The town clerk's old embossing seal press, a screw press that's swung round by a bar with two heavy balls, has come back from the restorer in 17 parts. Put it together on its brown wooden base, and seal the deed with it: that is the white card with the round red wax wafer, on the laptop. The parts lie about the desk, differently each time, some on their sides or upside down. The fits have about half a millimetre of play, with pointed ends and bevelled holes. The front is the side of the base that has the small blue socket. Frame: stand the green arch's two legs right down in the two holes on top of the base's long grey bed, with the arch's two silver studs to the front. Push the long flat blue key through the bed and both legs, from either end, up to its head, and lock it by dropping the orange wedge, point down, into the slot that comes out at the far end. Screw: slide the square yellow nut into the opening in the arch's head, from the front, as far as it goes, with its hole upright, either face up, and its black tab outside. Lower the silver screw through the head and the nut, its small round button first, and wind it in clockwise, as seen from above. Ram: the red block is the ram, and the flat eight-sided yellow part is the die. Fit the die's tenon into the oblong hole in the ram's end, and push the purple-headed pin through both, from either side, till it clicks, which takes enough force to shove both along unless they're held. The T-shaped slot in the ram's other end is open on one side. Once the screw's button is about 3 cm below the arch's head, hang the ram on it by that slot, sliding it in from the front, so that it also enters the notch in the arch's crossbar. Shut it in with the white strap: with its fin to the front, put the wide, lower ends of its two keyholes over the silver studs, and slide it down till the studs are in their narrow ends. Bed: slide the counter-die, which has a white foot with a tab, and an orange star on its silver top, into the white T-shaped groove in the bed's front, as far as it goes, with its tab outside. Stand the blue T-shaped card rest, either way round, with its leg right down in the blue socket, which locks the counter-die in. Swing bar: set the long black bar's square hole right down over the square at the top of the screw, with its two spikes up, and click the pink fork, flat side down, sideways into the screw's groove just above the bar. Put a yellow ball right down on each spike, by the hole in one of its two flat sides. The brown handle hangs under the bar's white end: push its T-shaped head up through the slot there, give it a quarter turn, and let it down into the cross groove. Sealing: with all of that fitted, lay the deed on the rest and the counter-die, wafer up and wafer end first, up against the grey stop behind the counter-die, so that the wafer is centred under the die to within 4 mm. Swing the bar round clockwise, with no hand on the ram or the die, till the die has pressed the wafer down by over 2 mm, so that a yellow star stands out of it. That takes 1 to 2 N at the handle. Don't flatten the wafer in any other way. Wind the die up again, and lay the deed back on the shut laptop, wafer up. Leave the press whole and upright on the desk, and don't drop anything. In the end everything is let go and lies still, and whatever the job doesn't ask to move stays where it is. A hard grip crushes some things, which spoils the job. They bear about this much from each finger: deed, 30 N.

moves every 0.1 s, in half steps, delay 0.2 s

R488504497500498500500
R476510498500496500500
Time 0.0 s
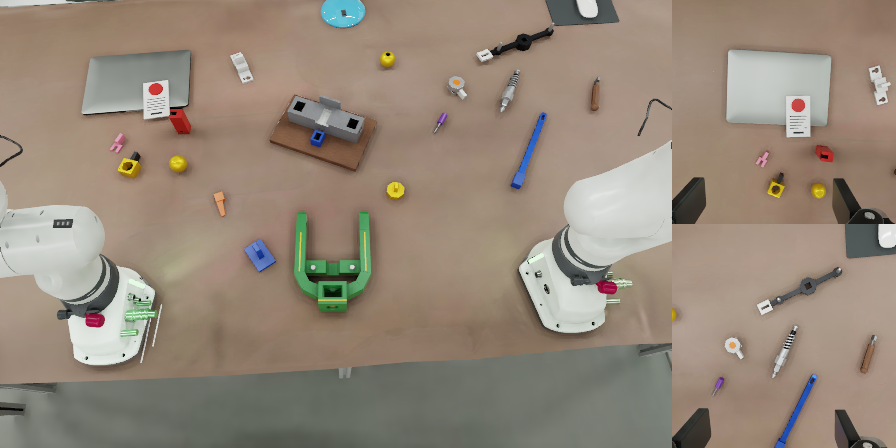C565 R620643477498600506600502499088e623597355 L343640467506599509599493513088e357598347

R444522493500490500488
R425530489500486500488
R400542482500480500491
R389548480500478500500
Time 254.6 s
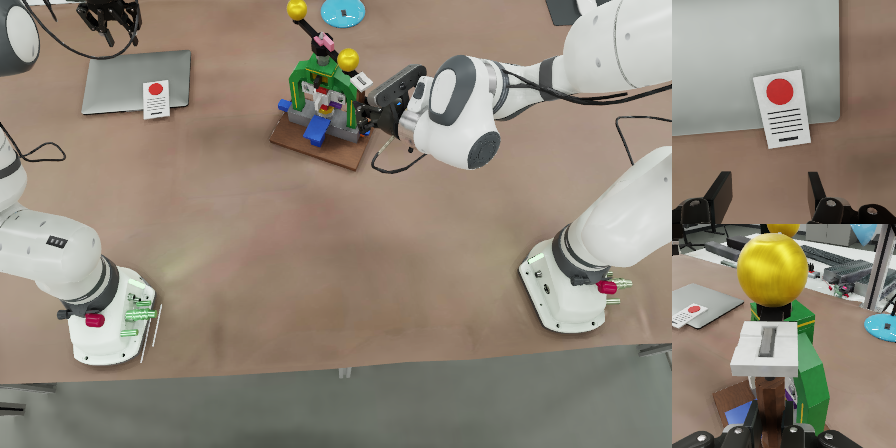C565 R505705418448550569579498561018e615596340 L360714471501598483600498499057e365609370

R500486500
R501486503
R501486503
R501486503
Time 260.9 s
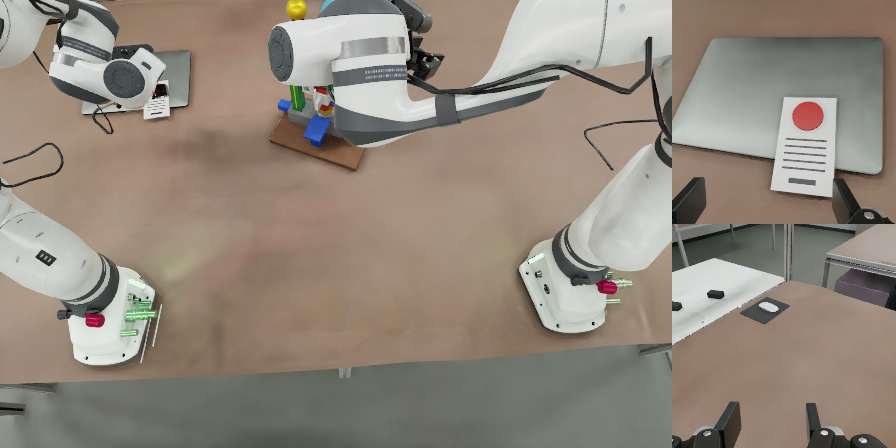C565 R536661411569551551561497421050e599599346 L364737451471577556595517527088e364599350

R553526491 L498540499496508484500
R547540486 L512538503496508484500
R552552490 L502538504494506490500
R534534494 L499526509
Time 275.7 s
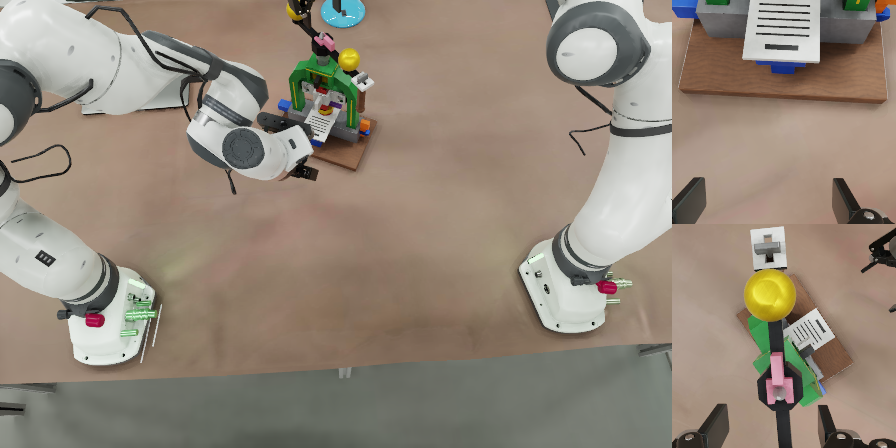C565 R485672445501600501417501444067e584619381 L465743398515589543594500467088e383601346

R498510499
Re509500508
Re509500508
hold
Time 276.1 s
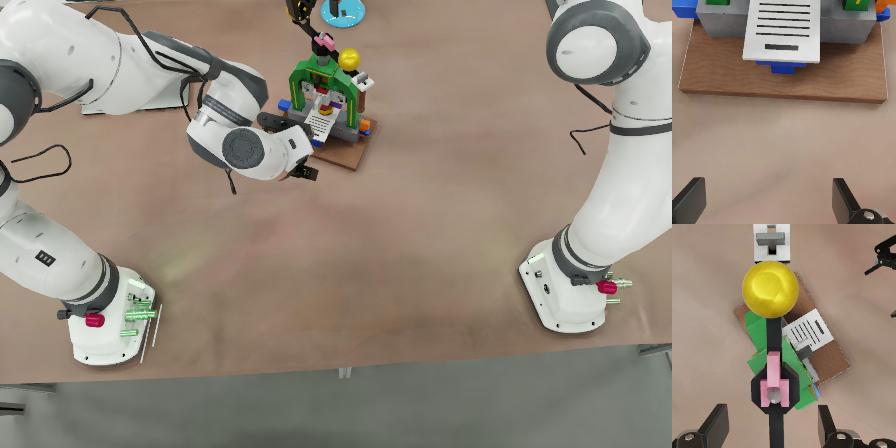C565 R484675445500600500421500439067e584620382 L465743398515589543594500467088e383601346

hold
R498500496
hold
hold
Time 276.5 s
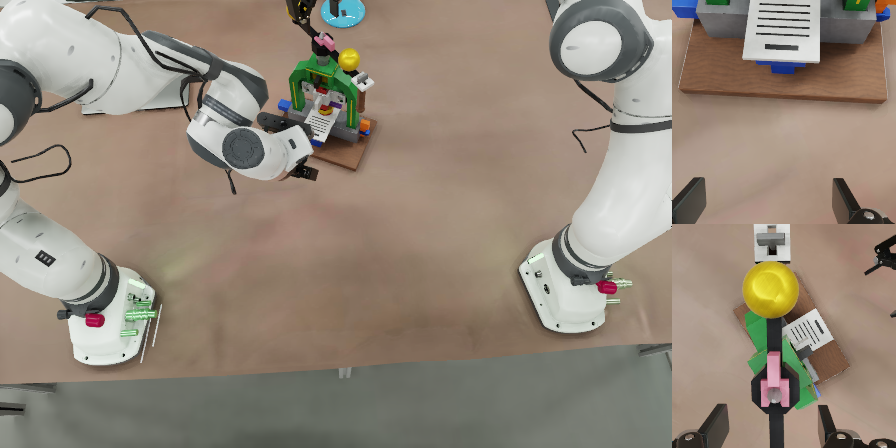C565 R484675445500600500421500439067e585620383 L465743398515589543594500467088e383601346

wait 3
R500506500
R501514498500498500500
R500532500
R502544501
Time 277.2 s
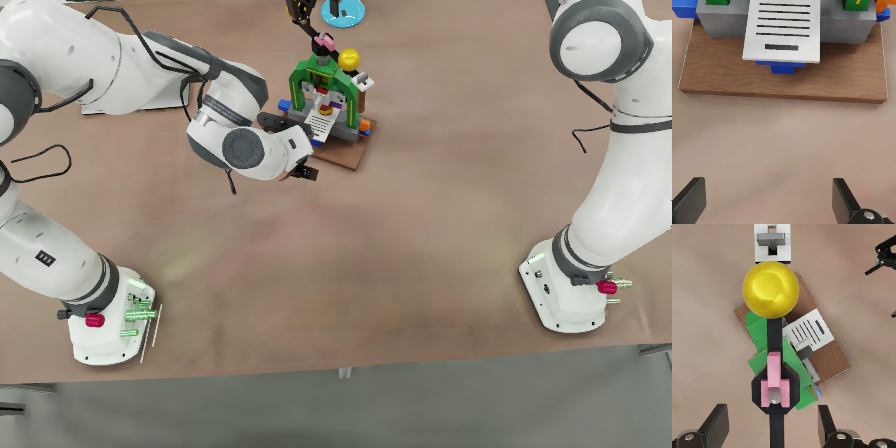C565 R484676445501600500421501439067e585620383 L465743398515589543594500467088e383601346

R502548501
R501544498e521500516
R499538497e519504520
R499536502
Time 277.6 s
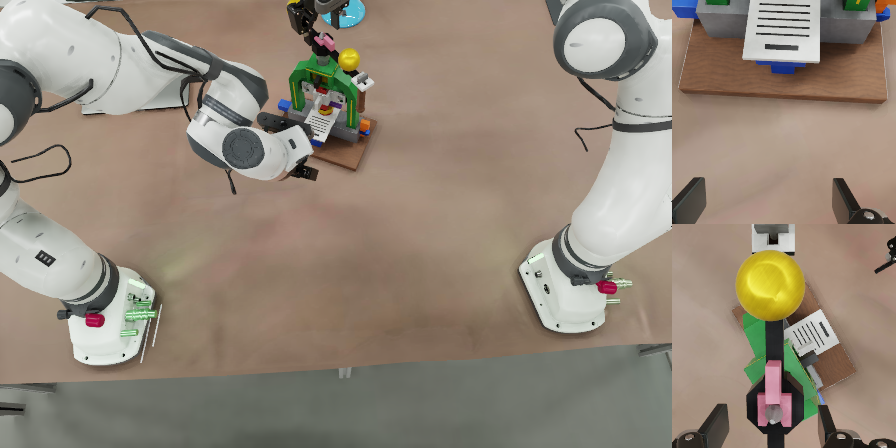C565 R484683445501600500421501438067e586619383 L465743398515589543594500467088e383601346

R497526501
R497514498
R499504502499500502460
R499504502499500502460
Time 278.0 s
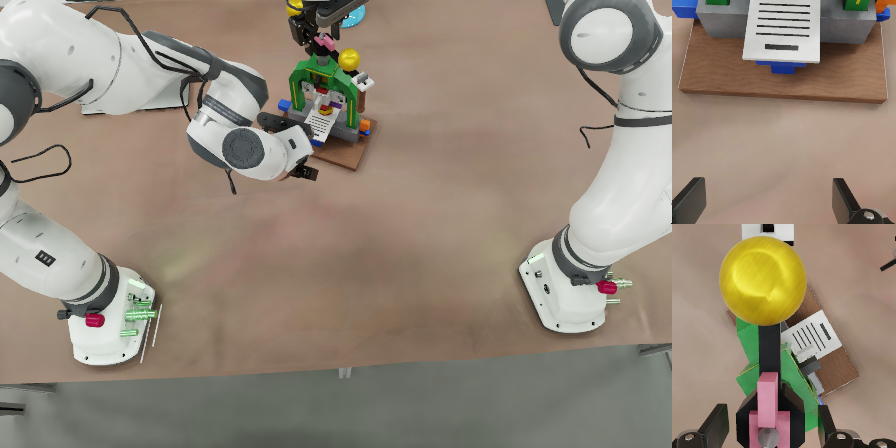C565 R484691445501600500421501438067e589620386 L465743398515589543594500467088e383601346

R498504499499500502460
R497502498500500500460e508504509
R498502499500500500460e508504509
R498502499499500502460
